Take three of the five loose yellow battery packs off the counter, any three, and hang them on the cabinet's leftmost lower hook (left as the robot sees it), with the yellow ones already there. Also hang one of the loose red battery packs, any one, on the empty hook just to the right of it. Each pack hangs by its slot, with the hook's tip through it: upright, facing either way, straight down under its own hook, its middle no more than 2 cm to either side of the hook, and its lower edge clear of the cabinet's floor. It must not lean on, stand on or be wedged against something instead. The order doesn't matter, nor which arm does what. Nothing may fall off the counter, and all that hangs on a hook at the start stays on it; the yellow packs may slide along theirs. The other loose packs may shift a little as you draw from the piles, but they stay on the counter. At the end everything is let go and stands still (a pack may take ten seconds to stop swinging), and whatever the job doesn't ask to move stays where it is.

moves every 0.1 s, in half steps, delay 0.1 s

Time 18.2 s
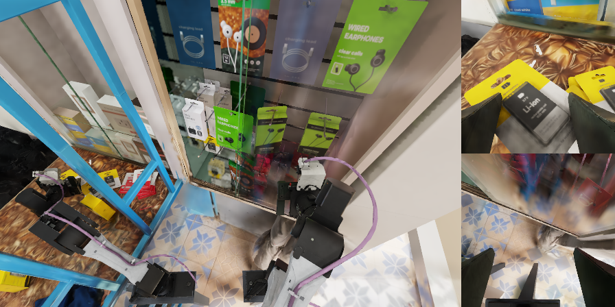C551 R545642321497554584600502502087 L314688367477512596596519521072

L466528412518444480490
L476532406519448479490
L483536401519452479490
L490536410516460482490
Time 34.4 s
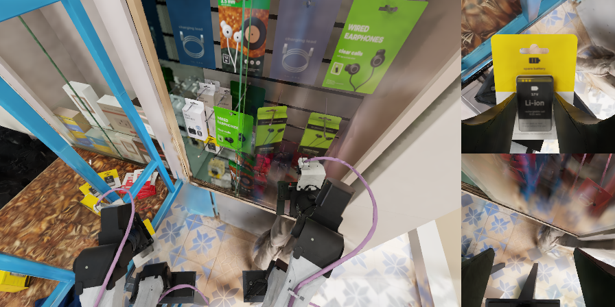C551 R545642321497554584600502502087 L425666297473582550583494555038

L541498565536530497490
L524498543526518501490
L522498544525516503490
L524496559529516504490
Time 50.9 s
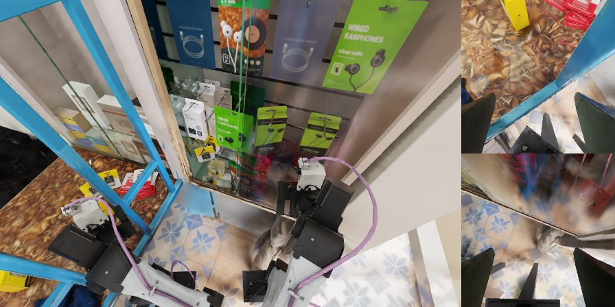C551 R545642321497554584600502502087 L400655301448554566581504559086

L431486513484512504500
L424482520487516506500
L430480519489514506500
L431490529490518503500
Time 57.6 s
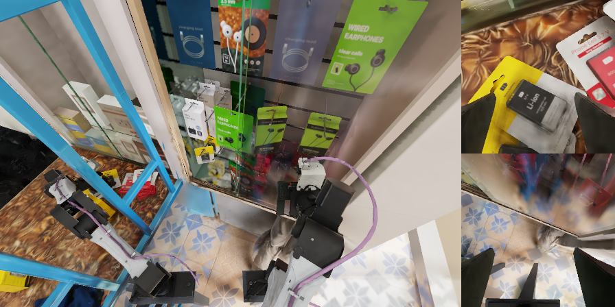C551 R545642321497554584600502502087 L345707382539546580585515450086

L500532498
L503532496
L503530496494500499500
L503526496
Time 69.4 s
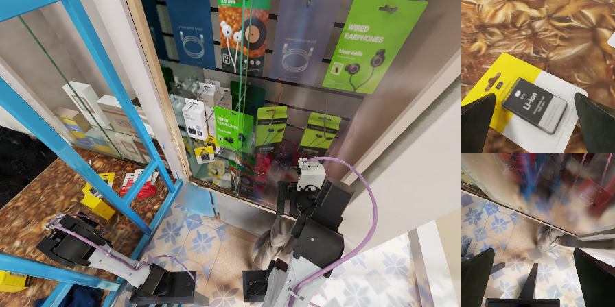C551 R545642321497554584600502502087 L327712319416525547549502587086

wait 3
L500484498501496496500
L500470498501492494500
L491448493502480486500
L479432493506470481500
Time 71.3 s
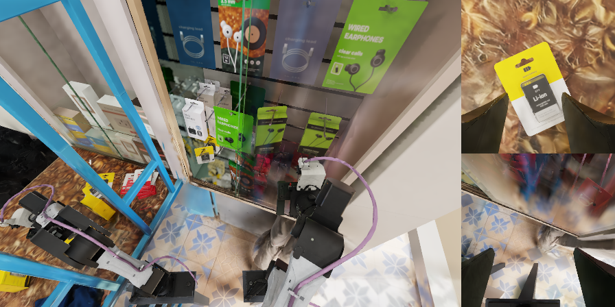C551 R545642321497554584600502502087 L324700314434575495486494599058

L498484512508450485500
L500494514508450485500
L493510511507458491500
L487516510506468497500
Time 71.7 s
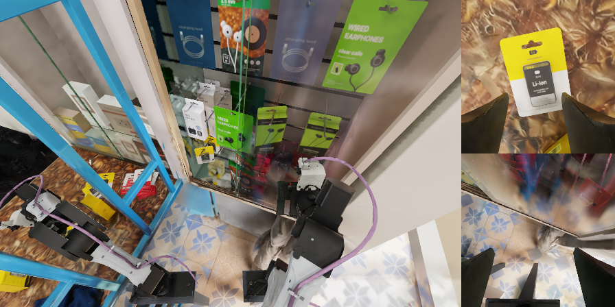C551 R545642321497554584600502502087 L327701315449584482464498593058

L489516506504476501500
L490512503502482502500
L492506503502486502500
L492504503500488502500
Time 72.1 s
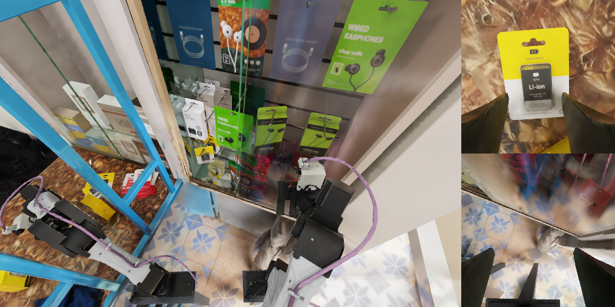C551 R545642321497554584600502502087 L327706315454586478454498589058

L492502503500490500500
L490504503500490500500
L490504503500490502500
L490500503500492502500
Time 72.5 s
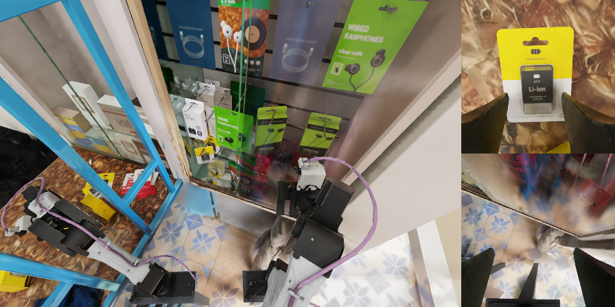C551 R545642321497554584600502502087 L327709315457587476451500587058

L492492501501494504500
L490488501
L490488501
L492488501
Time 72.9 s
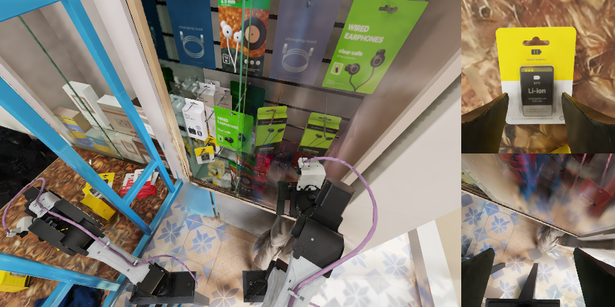C551 R545642321497554584600502502087 L327710316458588476450500586058

L492488501
L492488501
L492488501
L496492501
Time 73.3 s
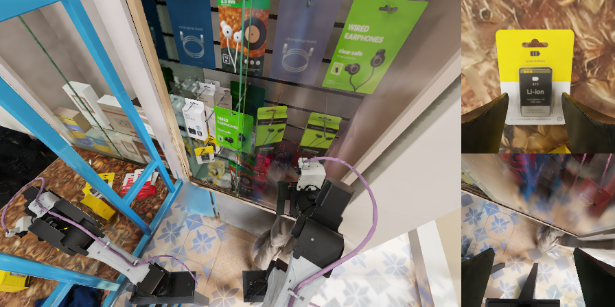C551 R545642321497554584600502502087 L326709316457587476449499586058

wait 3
L502510500499502496500
L504518499
L504522499501502496500
L504528497
L504532497
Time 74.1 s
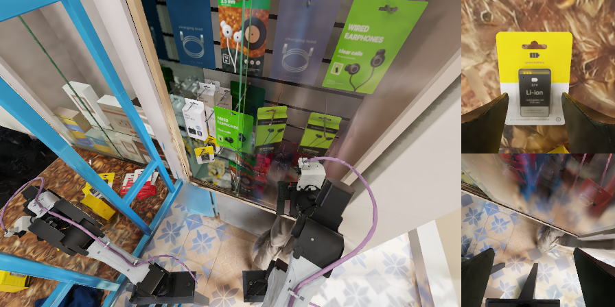C551 R545642321497554584600502502087 L325709316456587475448498586058

L507540495501502494500
L511544492499502492500
L511544492499502490500
L511536492499502490500
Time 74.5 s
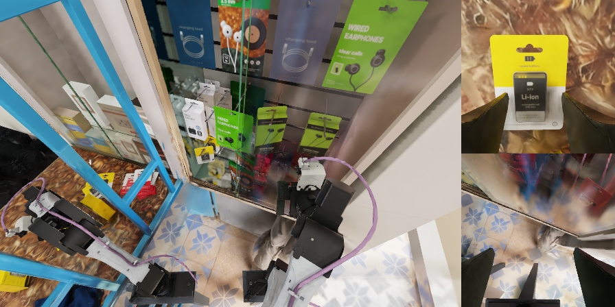C551 R545642321497554584600502502087 L325711316456586476448497586058

L511530492501502492500
L509524495501502494500
L509522495
L511522494501502494500
L511522494501502494500
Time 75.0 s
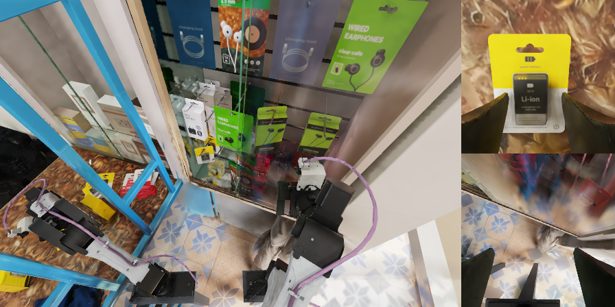C551 R545642321497554584600502502087 L325713316457587476448498586058

L509516495
L503510496
L501506496
L501504494
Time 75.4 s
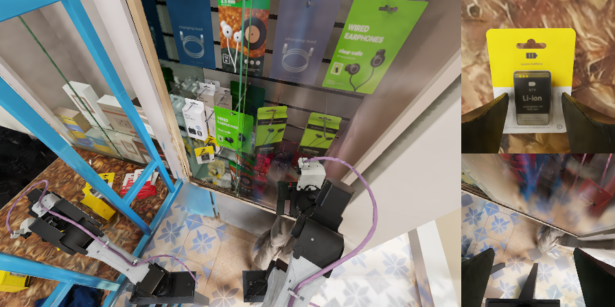C551 R545642321497554584600502502087 L326714316458588477449498586058

L499504494
L499502494
L499502494
L499502494
L499502494
L499502496
L499502496
L499502496
hold
L499502496498498500460
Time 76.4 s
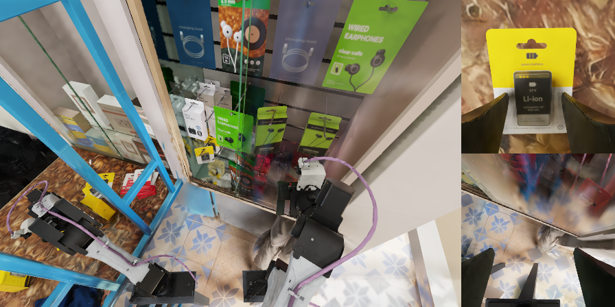C551 R545642321497554584600502502087 L326715316458588477450498586058

L500502498498498500460
L500502502500500500460
L503502506500500500463
L503502506500500500463
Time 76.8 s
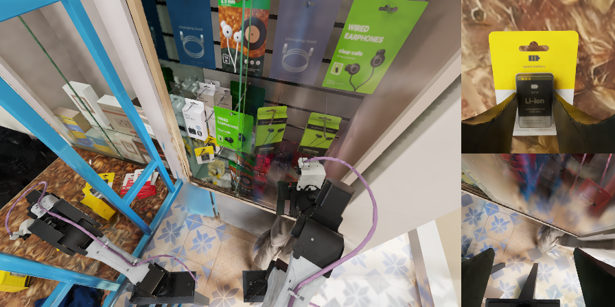C551 R545642321497554584600502502087 L326715315458588476449499586038

L503502504500500500463
L503502504
L503502504
L503502504
L503502504
hold
L502488502
L504476501
L506452501
L508428503
L520390497500508502490
L528352494503514508490
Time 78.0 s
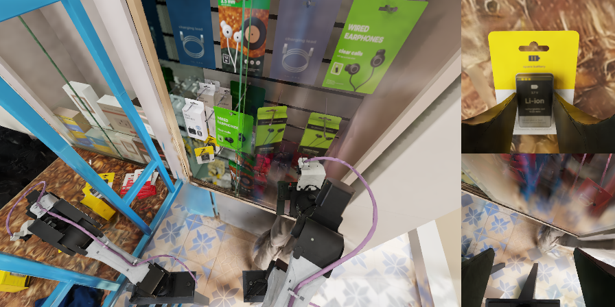C551 R545642321497554584600502502087 L330714313464589473448505585038

L509358505508514515490
L518350502511520519490
L547358490508526511490
L580362478503530506490
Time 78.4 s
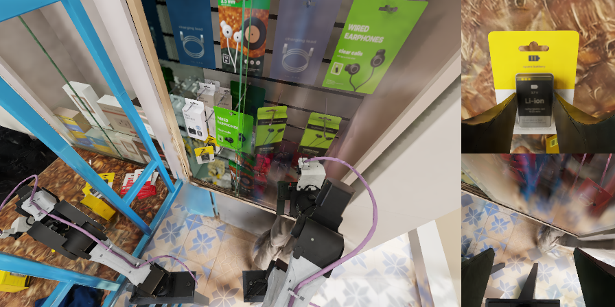C551 R545642321497554584600502502087 L335699310463589474452506587038

L593366474503534504490
L588388478505534505490
L583408483504532503490
L581424485504530501490
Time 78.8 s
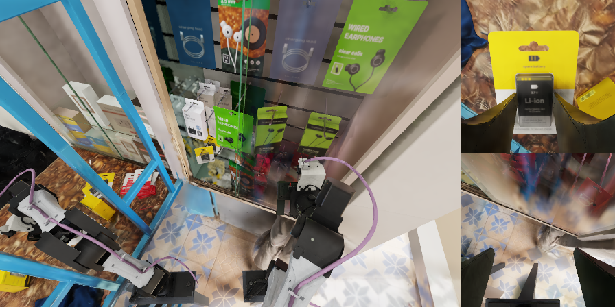C551 R545642321497554584600502502087 L350682303460589478464507593038

L558442494504524501490
L558444494506524503490
L567444491506526503490
L583438485506528503490
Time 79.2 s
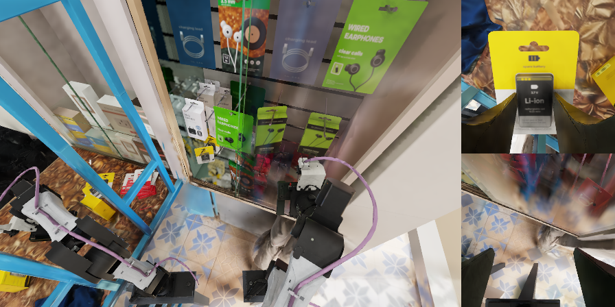C551 R545642321497554584600502502087 L359678301460590481472508596038

L560442494509524507490
L561448492509524507490
L573456490506528503490
L587452487506530503490
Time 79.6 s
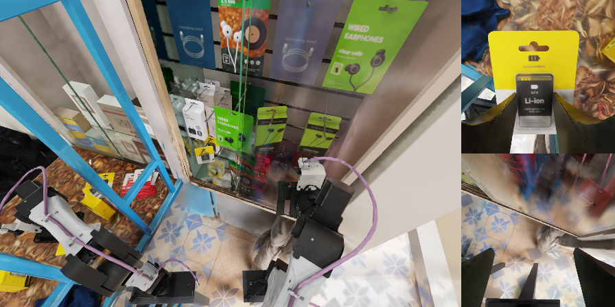C551 R545642321497554584600502502087 L369672298459590486481507598038

L564454494509526507490
L563460492509526507490
L575466488507528505490
L591464486508532503490
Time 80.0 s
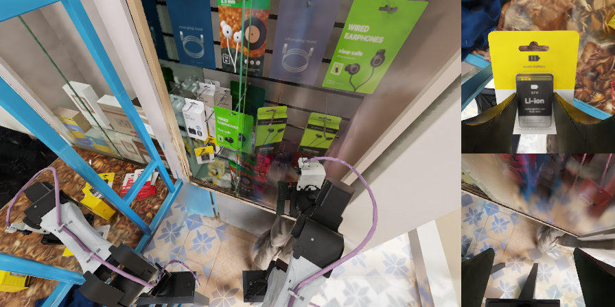C551 R545642321497554584600502502087 L379668296457590491492506600038

L565464491509526507490
L566470493511528507490
L575478490509532505490
L591478486511536505490
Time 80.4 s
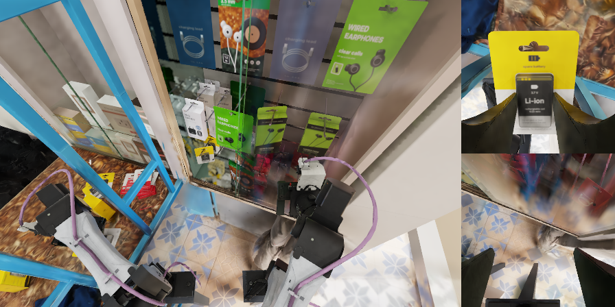C551 R545642321497554584600502502087 L390665294455589498504504600038

L563476492511528507490
L564482494513530504490
L576486492512538502490
L574490492510536503490
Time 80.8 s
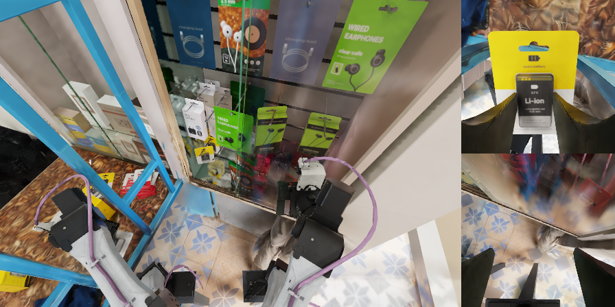C551 R545642321497554584600502502087 L401663292454588508518501598038

L572490495515540504490
L576492494519544504490
L574496498520546501490
L569496505522548499490
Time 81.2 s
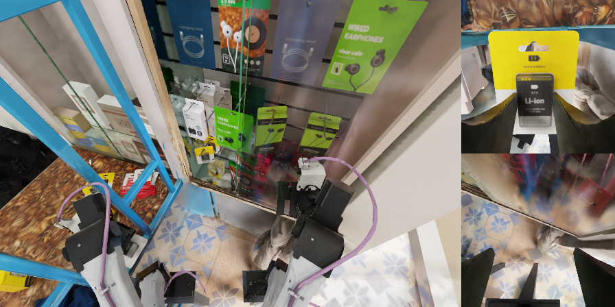C551 R545642321497554584600502502087 L413663291456587523540497591038

L563498516522546499490
L559498521524546497490
L552498526526542497490
L546494530528540498490
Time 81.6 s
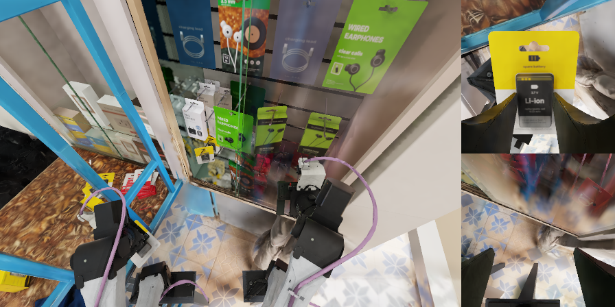C551 R545642321497554584600502502087 L422665294465584540564490576038

L549494536530544498490
L545494538532542500490
L544494547533540502490
L543494553533540504490
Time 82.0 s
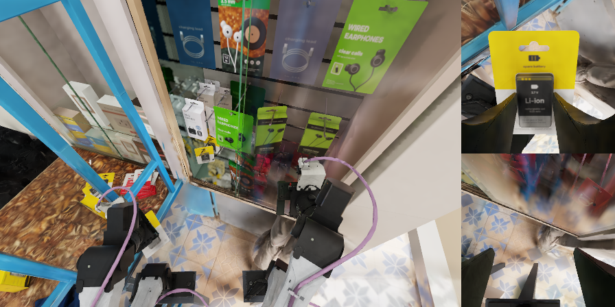C551 R545642321497554584600502502087 L429666302477578559581481556038

L538494562531534508490
L534494562530530510490
L527494553526526511490
L523496553524522513490
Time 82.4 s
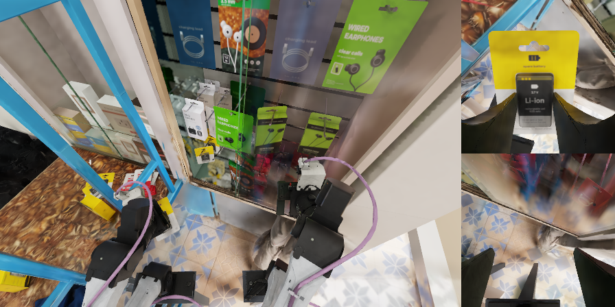C551 R545642321497554584600502502087 L436668315488567574590476537038

L526496561524522515490
L529498567524524517490
L527500567523522519490
L529500565523520521490
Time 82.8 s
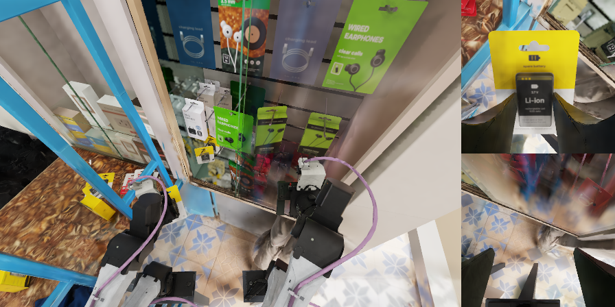C551 R545642321497554584600502502087 L441669328492555583594476525038

L531500567525520521490
L517496540516514518490
L517496538516514518490
L525488553527516519490
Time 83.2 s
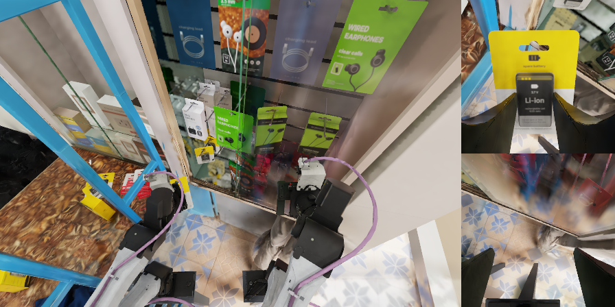C551 R545642321497554584600502502087 L446671339495545589597481515038

L530492563529516520490
L530506561525516525490
L530504563527516525490
L527500553523516523490
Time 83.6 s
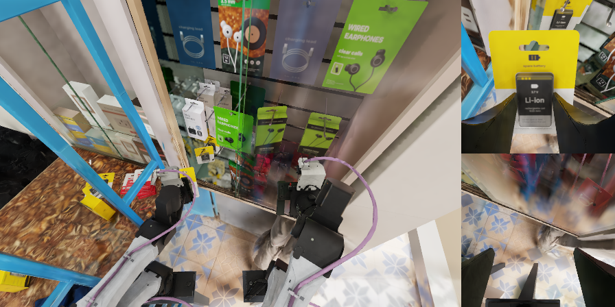C551 R545642321497554584600502502087 L451672352498529596599486507038

L527504553525516525490
L532504556527518525490
L531502552525518525490
L522510544517516522490
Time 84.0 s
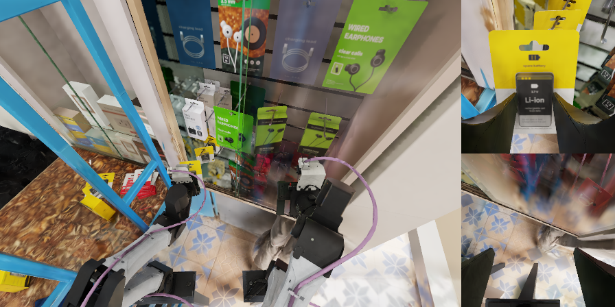C551 R545642321497554584600502502087 L455676363500515599600494501038

L515506536514516516490
L512500533512514513490
L508494529511512511490
L507488525511512509490
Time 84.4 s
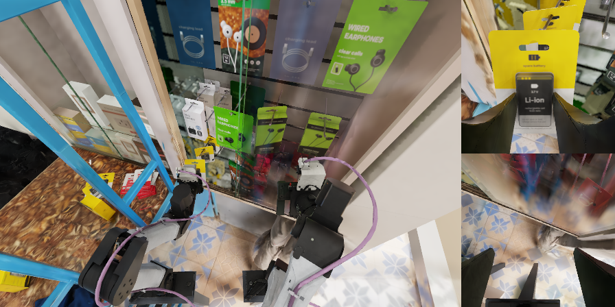C551 R545642321497554584600502502087 L457682369503510599600501496038

L507482523511512507490
L507478521511510507490
L507474521513510504490
L507472523515510504490
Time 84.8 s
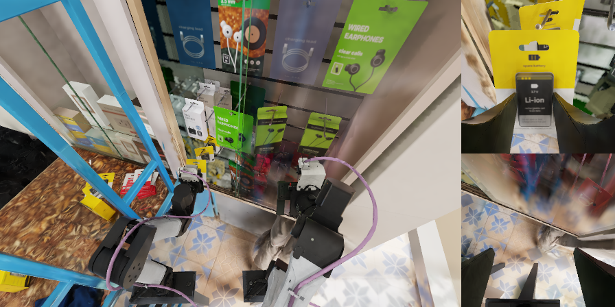C551 R545642321497554584600502502087 L457685372506510599600504494038

L507472525515510504490
L509470519511508505490
L508466515510508503490
L508456513512506502490
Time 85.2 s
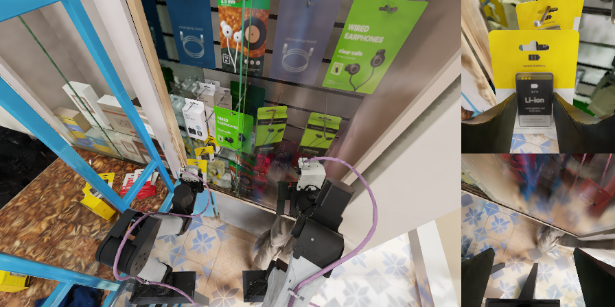C551 R545642321497554584600502502087 L457687373507509599600505492038

L508456513512506500490
L506456513512506500490
L506458513512506500490
L506458513512504500490
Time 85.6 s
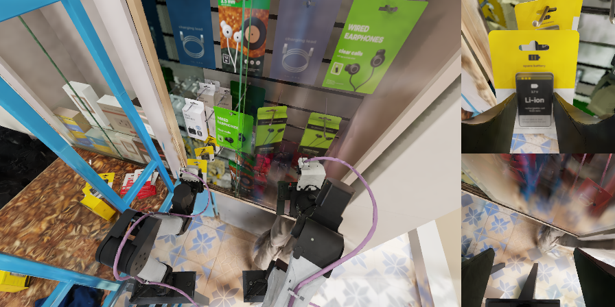C551 R545642321497554584600502502087 L457686373508508599599505491038

L506462511510502501490
L503470508508502499490
L503482504
L500494500
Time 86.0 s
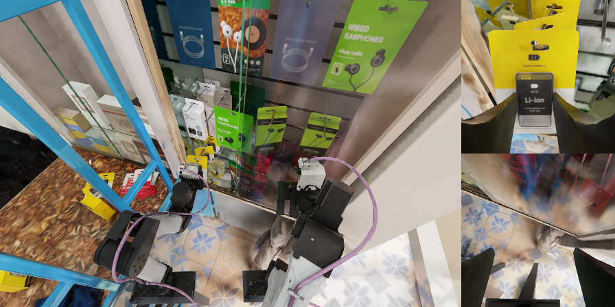C551 R545642321497554584600502502087 L458682375510504599599506490038

hold
hold
hold
hold
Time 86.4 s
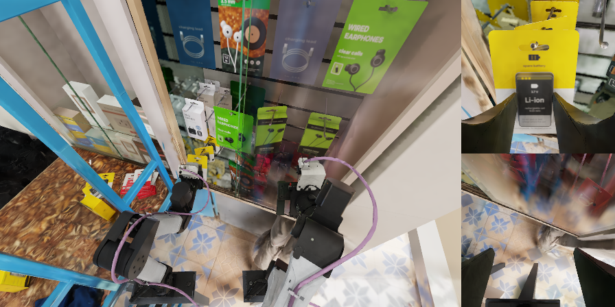C551 R545642321497554584600502502087 L458681375510503599599506490038

hold
L499506504
L499508510502500500490
L500512514502502502490
L500520518
L500526516
L502522514498504502490
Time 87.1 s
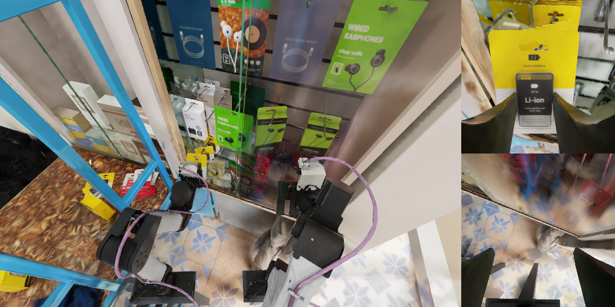C551 R545642321497554584600502502087 L457681377510501599599506490038

L503516510
L505516505
L504514501
L502514502
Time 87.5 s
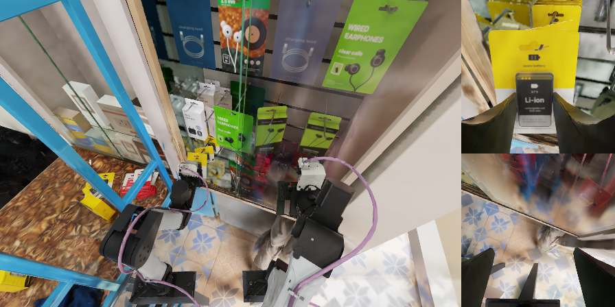C551 R545642321497554584600502502087 L457682378511501599599506489038

L502516502
L502516502
L502512500
L500506500
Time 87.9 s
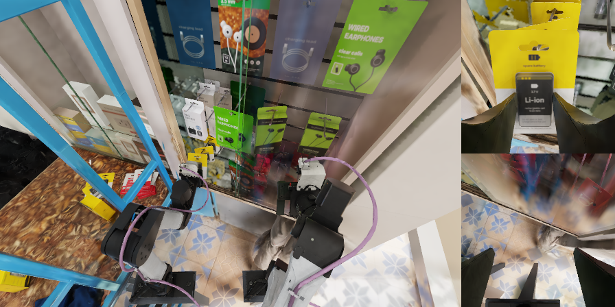C551 R545642321497554584600502502087 L457683379512502599599506488038

hold
hold
L501506504
L501512508502500502490
L499514510
